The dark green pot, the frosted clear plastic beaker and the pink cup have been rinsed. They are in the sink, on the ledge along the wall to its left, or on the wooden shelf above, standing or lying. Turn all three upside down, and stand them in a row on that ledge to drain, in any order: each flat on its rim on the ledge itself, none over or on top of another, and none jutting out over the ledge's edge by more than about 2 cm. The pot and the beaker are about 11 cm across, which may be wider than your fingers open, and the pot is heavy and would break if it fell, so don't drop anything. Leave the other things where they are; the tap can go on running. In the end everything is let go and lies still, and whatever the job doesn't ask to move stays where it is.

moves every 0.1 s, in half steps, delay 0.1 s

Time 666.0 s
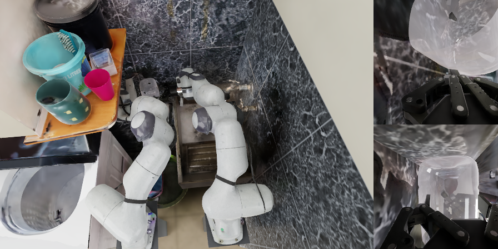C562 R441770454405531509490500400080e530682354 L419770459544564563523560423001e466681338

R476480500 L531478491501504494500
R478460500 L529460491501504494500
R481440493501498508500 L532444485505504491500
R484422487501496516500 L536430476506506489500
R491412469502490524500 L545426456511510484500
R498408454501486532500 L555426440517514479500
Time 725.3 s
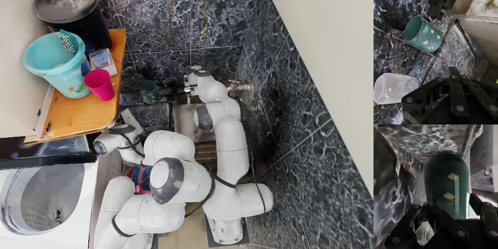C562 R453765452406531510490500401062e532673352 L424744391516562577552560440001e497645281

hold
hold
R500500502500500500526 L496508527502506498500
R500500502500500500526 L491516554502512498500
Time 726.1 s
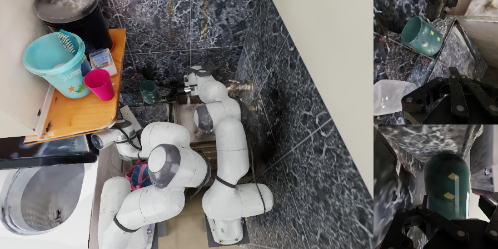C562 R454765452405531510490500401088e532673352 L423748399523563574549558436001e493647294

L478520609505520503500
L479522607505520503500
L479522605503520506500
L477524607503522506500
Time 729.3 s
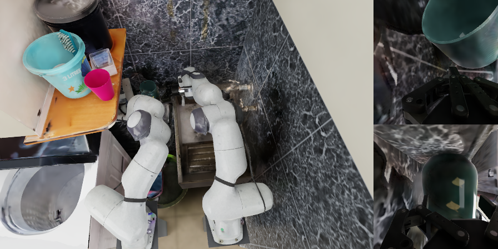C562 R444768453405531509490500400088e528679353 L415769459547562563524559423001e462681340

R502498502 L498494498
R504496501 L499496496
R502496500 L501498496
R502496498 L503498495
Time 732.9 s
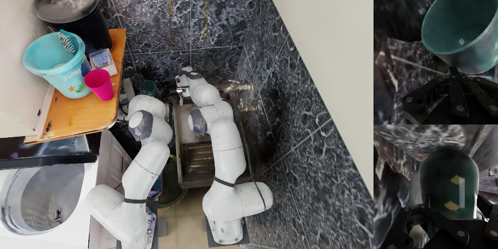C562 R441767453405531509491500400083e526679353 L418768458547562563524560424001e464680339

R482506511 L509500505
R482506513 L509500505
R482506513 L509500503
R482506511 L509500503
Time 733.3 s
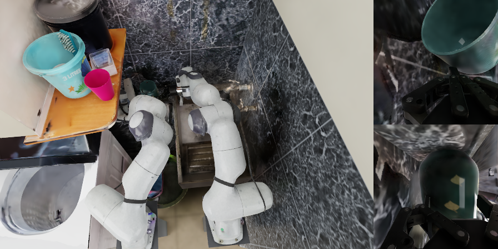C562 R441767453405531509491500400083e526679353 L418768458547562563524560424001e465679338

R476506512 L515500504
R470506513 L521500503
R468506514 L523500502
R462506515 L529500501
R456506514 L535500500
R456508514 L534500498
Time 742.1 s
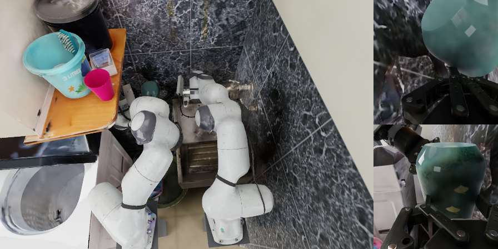C562 R446761446401511504504503600081e533677354 L423758448547552571529568432001e472668332

R446482527498506498500 L536526533484512501500
R445482525498504498500 L534524531484510501500
R445480525498504500500 L533522529484510501500
R445480525498504500500 L533522529484510501500
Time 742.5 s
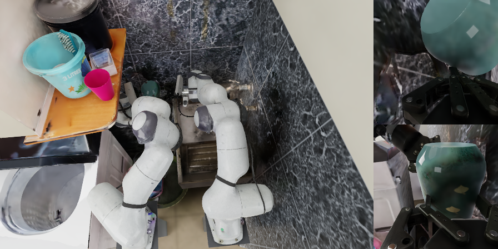C562 R446763448401515507507503600081e532677353 L422761451545556570527566430001e471671333

R445482525 L533522529484510501500
R445482525498504502500 L535520527486510500500
R445482525 L533520525486510500500
R447482521 L534518521488510500500
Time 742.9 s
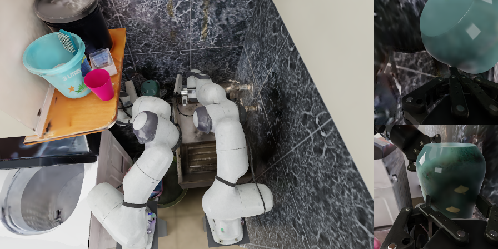C562 R445764450402517509510503599081e531677353 L422762453544558568527564428001e471673334

R448480517 L535516516488510498500
R448480515 L535512514489510498500
R447480513 L537510512489510498500
R447480513 L537508512489510498500
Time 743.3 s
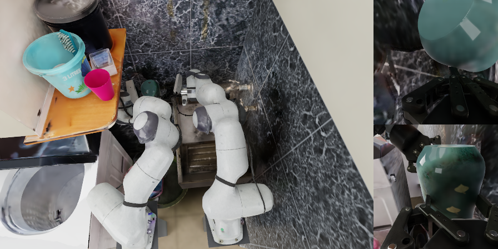C562 R445764451402518510511503599081e531677353 L422764454543560568526564427001e471674334

R449482513 L537506512489510498500
R449482513 L537506512491510495500
R449482513 L537506512491510495500
R444500517 L535520527491512495500
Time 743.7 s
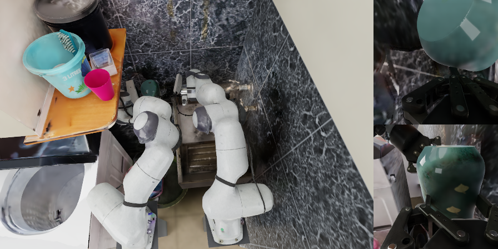C562 R445764451402518510511503599081e531678353 L422764454543560568526563427001e471675334

R441514524 L535530539491512495500
R439518524 L535532539491510495500
R441520520 L536534534491510495500
R443518514 L537534528493510495500
R445514509 L540530524495510495500
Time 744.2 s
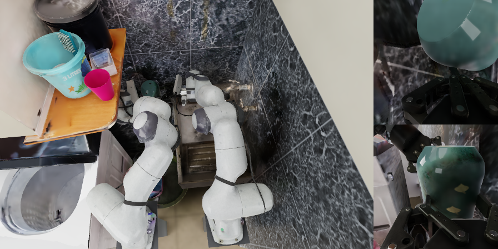C562 R444768453402518510511503599081e530682354 L421768456543561566525562426001e469678336

R447510509 L540526524495508493500
R447508509 L542522523497508492500
R449506509 L542520523497508492500
R448500507 L542516521497508492500
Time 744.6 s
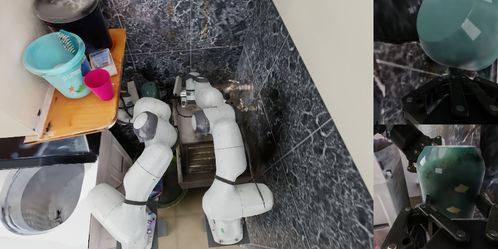C562 R444771454402517511511503599081e530686355 L421771457542562566524562425001e469680337

R448504505 L542520519497508492500
R448508505 L542526519497508492500
R448514505 L542530519497508492500
R448518505 L542536519497508492500
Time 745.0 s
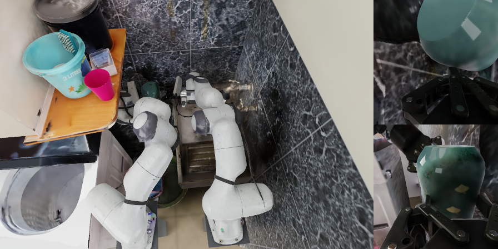C562 R444772454402517511511503599081e530687355 L421771457543562566525562426001e469680337

R448516503 L541534517497510492500
R445514501 L541534515495510495500
R445512501 L541532515495510495500
R445512501 L541530513495510495500
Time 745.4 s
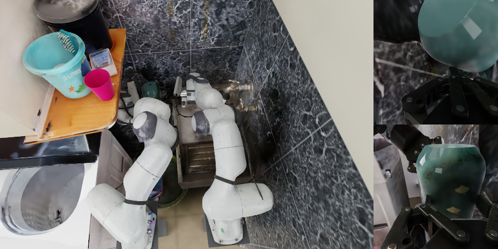C562 R444772454402516510511503599081e530688355 L421772457543561566526562426000e468680337

R445512501 L541530513495510495500
R445512499 L541530513495510495500
R445512499 L541530513495510495500
R445512499 L541530513495510495500
R458514501 L533524513495510495500
R470518503 L526516510495510495500
R480514503498498502508 L518514511495510495500
R488512502498498502508 L510510511495510495500
R496508501498498502508 L500506512495510495500
R507500503 L486504513495508497500
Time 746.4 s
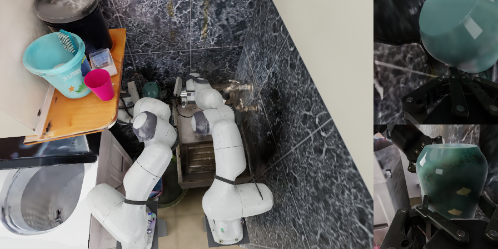C562 R444773454402516510511503599088e530688355 L422772457544561566526562426001e468680337

R511498502 L480502513496508499500
R516498501 L474502514494508499500
R521488503502500500500 L467488487494506501500
R525478502506498499500 L463476460494506501500
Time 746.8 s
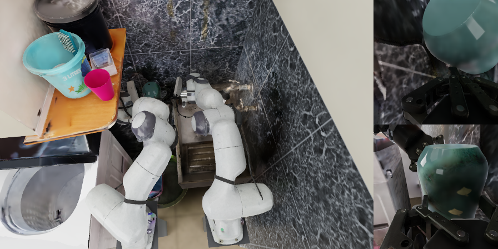C562 R444772454402516510510503599089e530688355 L422771458546559566526562426001e467680338

R522476500506498499500 L464476453492504503500
R528482495504498499482 L466468433492502503500
R533490490502498500482 L474460417494502503500
R536494488502498500483 L481454408494502503500
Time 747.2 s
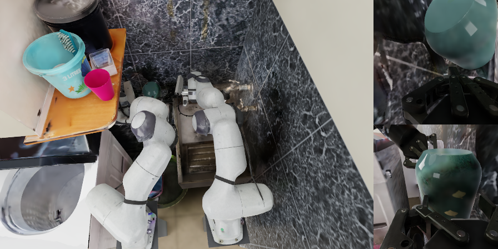C562 R446770455402516510510501599081e531687355 L419767454547560565525561425001e468678337

R531494493502498502480 L483452397
R523494492502498500483 L486450395494500503500
R517498491502498500482 L486450393496498501500
R512500490502498500494 L488462417
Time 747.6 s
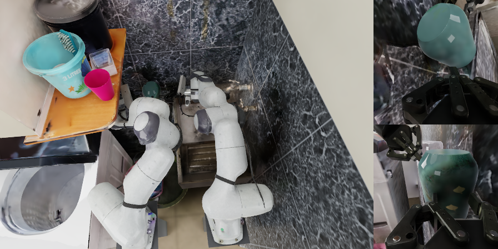C562 R450770455402515511511501599053e532686355 L418760440546560565525561425001e473669331

R507498491 L492464416496494501500
R503498491 L494466414496490501500
R501496492 L496464403496486503500
R501498492 L493470424496490503500
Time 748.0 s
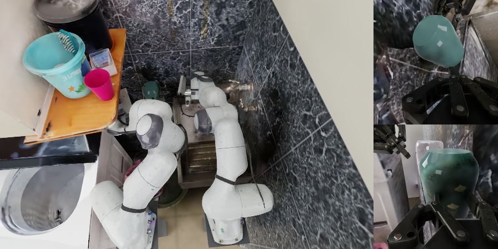C562 R450770455402515510511500599053e532685355 L419756431544560567529561426001e478663326

R495498493 L495470422496484503500
R491498493 L497468421496480503500
R487498494 L496464414499474504500
R487498494 L497468434500480502500
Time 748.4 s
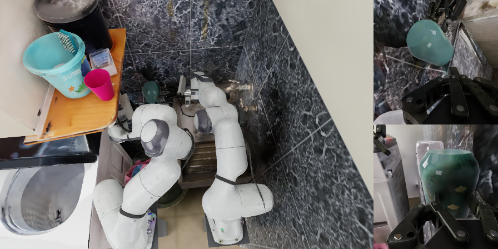C562 R450770455402515510510501599053e532685355 L421754419539561569533560427001e484657317

R479498495 L501464431500476500500
R471498497 L498464429500474498500
R463498498 L495458424502470500500
R467500499 L494462442502476500500
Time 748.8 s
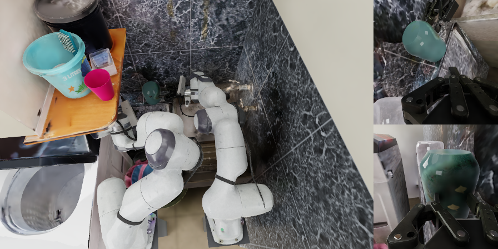C562 R449769454402515510510501599053e532685355 L423751407531562572540560430001e490651305

R458500503 L500462439502476500500
R450502504 L500460437502474498500
R442502508 L499456431504472497500
R451502508 L499460447504478497500
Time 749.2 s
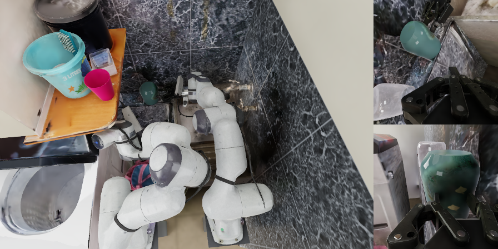C562 R444769453402515509509500600053e530685355 L425748394522563575549559436001e496648290

R442504508 L497466472504486499500
R439508508 L491472497504492499500
R442510508 L485472517504494499500
R442514508 L480472524504494499500
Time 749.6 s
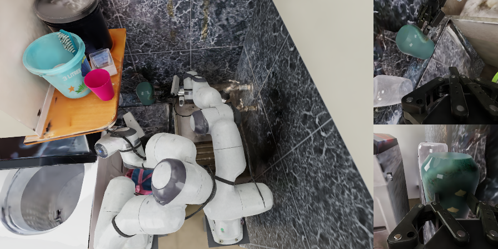C562 R438767453402515509509499600053e527686354 L427747388519563575551559438001e498646280

R447516509 L480472524504494499500e488488510
R453518508 L482474523504496499500e488486510
R457520509 L486478523
R465522510 L493486519
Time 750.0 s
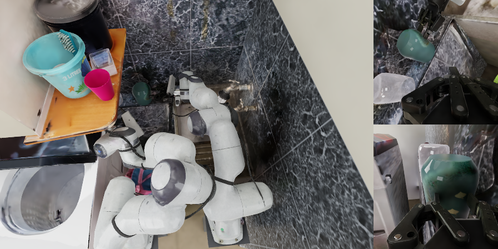C562 R433767453402515509509499600053e525686354 L425745389518562577552560440001e498646280

R467522510 L498494514
R467520510 L501500508
R465522510
R465522510 L502504498
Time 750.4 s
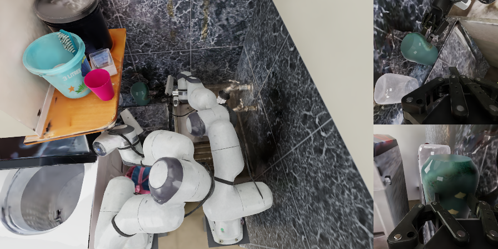C562 R430767452402515509509499600053e524687353 L424744391517561577553560440001e496645282

R469522509 L501504496
R475522508 L501502496e493492497
R479522510 L500502498e495492497
R483522509
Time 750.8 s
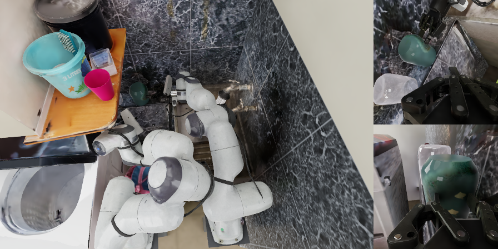C562 R428767452402515509509499600053e523688353 L424744391518562577553560440001e496644282

R483522509
R483522509
R485520509
R489512510
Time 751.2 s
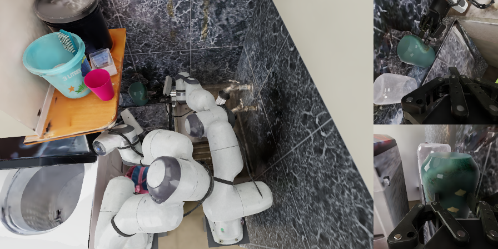C562 R427769452402515510510501600053e522690353 L424744391518562577553560440001e495644282

R495500509
R499490508
R503486506
R505486503
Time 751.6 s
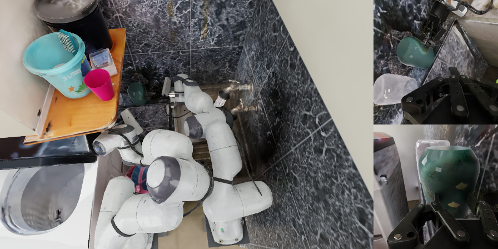C562 R426771453402515510510500599053e521693353 L424744391518562577553560440001e495643282

R506488501
R506490501
R506492499
R506492499
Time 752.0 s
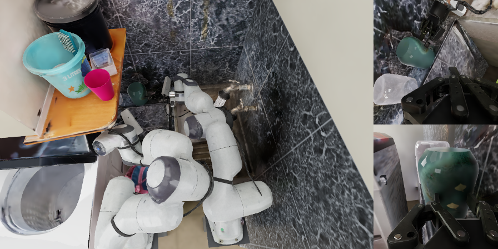C562 R426770454402515510510500599053e521693353 L424744391518562577553560440001e495643282

R506494499
R506494497
R506494497
R504496497
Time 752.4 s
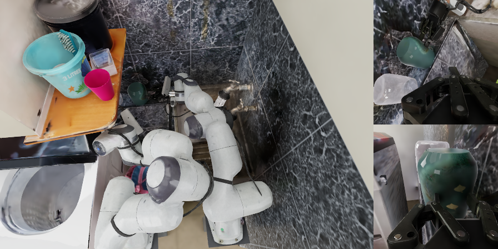C562 R426770454402515510510500599053e521693353 L424744391518562577553560440001e495643282

R503498495
R503498495
R503498495 L505488503504496497500e496492490
R503498495 L512460508512492488500e479468471
R503498495 L518426513522482474500e450434445
R503498495 L524406508529472457500e412400423
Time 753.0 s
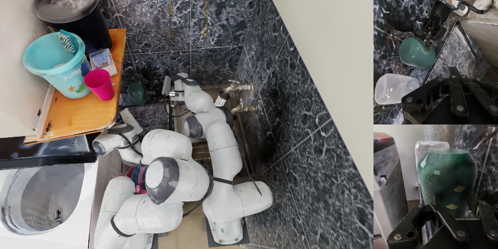C562 R426770454402516510510500599053e521693353 L424740393517558580555561443001e492639279

R502498498 L523418490527462441500e374378414
L516462463516456428500e339372424
L510518439502452425500e319382447
L507566430490454427500e320404477
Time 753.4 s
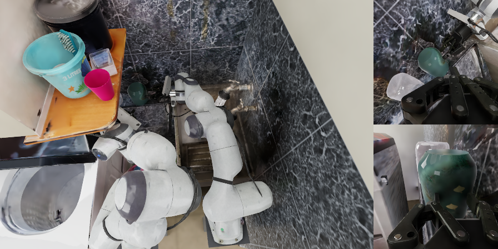C562 R427769454402515510510500600053e522692353 L425727392514544588577552462001e480628270

R496502499 L509586432484462438500e344432502
R496504499 L511574447486472456500e387458513
R496504499 L510544472492484475500e437480511
R496504499 L511514490498490488500
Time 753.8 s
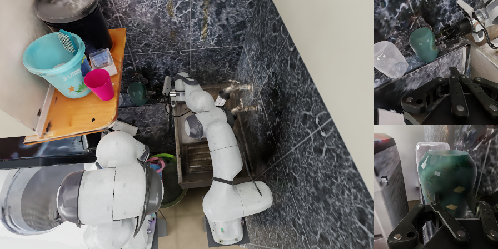C562 R427769454402515510510500600053e522692353 L425740382512549586594522475001e457616269

R496504499 L509492503503494495500
R498504498 L507482507506496499500
R498504498 L508478509506498501500
R498504500 L505478507506498501500
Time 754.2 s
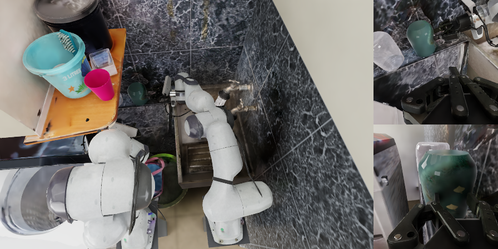C562 R427769454402515510510500600053e522692353 L425742381512550586595519476001e453615271

L505480507506498501500
L501480506505498503500
L499484504
L498488500
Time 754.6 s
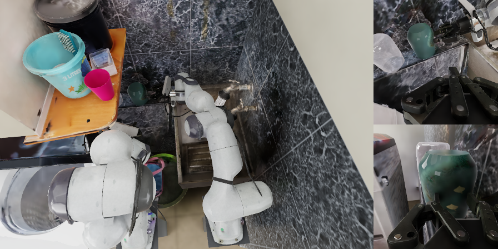C562 R426769453402515509510500600053e522692353 L426741382511548587595519477001e454616270

L498496498
L499502496
L501506494
L501508494
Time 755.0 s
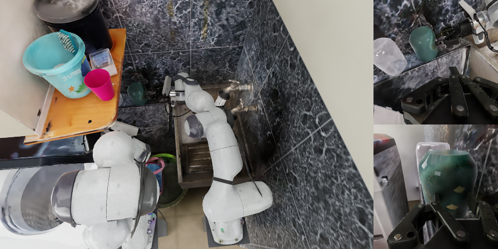C562 R426769453402515509510500600053e522692353 L425739382510547588595522478001e456616268

L501506496
L503506495
L502504498
hold
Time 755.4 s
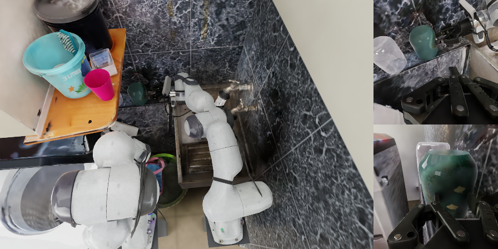C562 R426769453402515509510500600053e522692353 L425739382510548587595521478001e456616268

hold
R501500504
R503500506
R503498506
R503498506
R525494502
R543490501
R544488499
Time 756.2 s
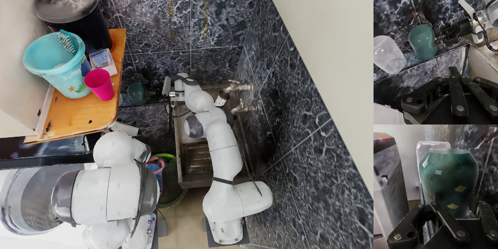C562 R427770454402516510510499599053e522692353 L426739382510548587595521478001e456616268

R550484494498500500535
R546478484498498500535
R543474479498496500535
R538472475498496498522
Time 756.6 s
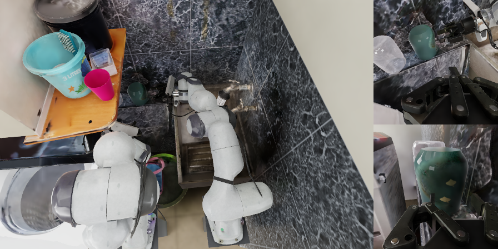C562 R432770456402515512512499599073e524691354 L426739382510548587595521478001e456616268

R534472474498496498509
R532474472
R530476471496494499500
R530478473496494501500
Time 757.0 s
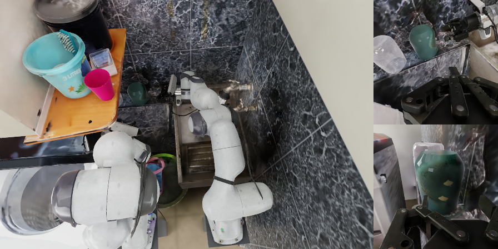C562 R436768456402515512512499599089e526688354 L425740382510548587595521478001e456616268

R530478473
R526482473
R520484474
R516486475
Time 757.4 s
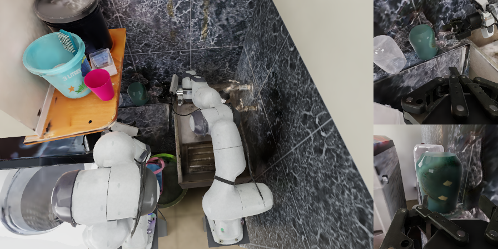C562 R438767455402515512512500599089e527686354 L426740382510548587595521478001e456616268

R512486474
R512486476
R512486476
R512490478
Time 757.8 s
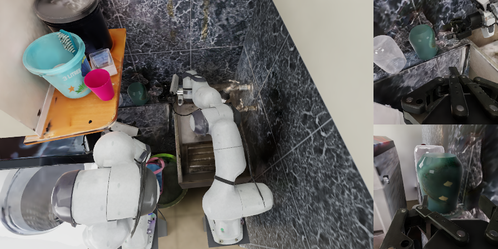C562 R439765455402514511511499599089e528685354 L426740382510548587595521478001e456616268

R511498478
R505506481
R502510488
R499510494
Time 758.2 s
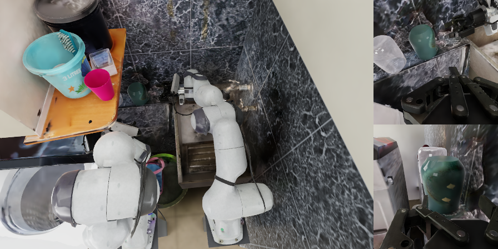C562 R440764453402515509510500600089e529681354 L426740382510548587595521478001e456616268

R498508500
R497502505
R497500507
R497500507
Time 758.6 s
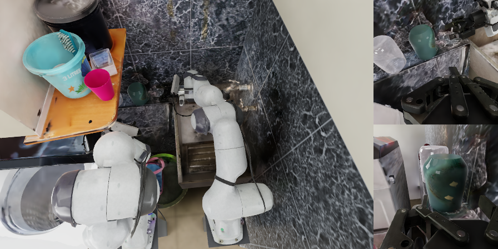C562 R440765451402516509509501600089e529681354 L426740382510548587595521478001e456616268

R497498507502500500500e498504500
R495492505506500499500e498498498
R494482503512498500500e498492498
R492470501518496499500e497482496
R489456498524494498500e497470492
R487442494530492497500e496458490
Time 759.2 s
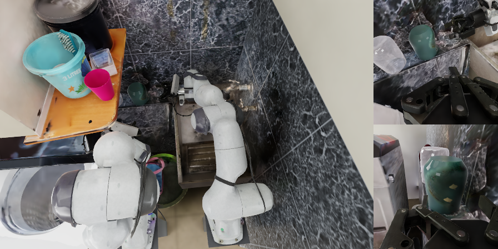C562 R440763452401515509508495600089e529680354 L426739382510548587595521478001e456616268

R486432486536490496500e496446487
R484424478542488497500e495436483
R485416470546488496500e494426479
R486410464552488495500e495416472
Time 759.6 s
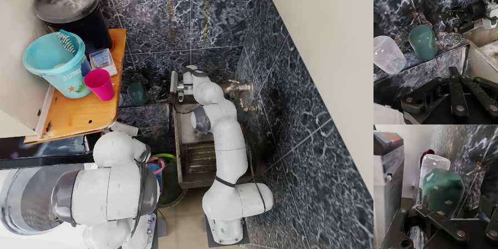C562 R438751452401513506502472596089e529674352 L426739382510548587595521478001e456616268

R489404459556486495500e495410468
R490396455560486496500e496404462
R492392451564486495500e497402456
R493388446568486497500e498400452
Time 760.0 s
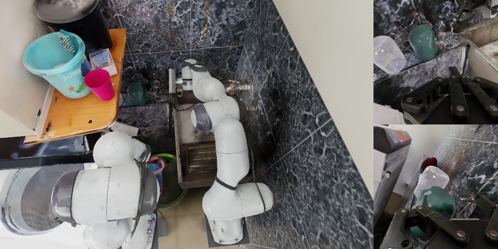C562 R435735448401511502496444582089e529663348 L426739382510548587595521478001e456616268

R494386440570486496500e499398445
R497382436573486498500e500396439
R498382429577486499500e501398433
R502380425579486499500e502398427
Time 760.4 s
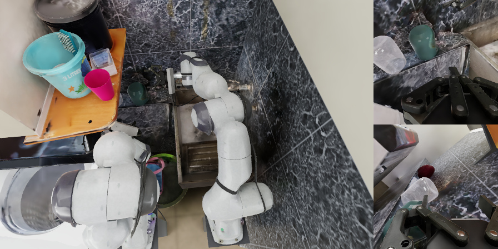C562 R434717441401510498491417554089e529651342 L426739382510548587595521478001e456616268

R503380420581486501500e505400420
R504380416582488503500e506404416
R507382412582488505500e507406412
R509386409582488505500e511412407
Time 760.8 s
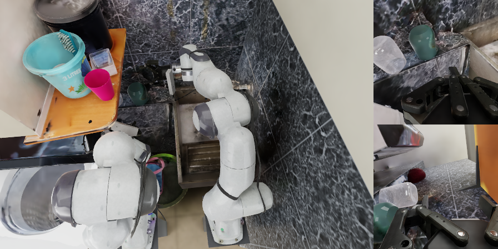C562 R434701432401509495490402519089e530640333 L426739382510548587595521478001e456616268

R513388407582488507500e512416403
R514390404583490508500e513422398
R516394402583490508500e515426396
R516398400581492511500e519432393
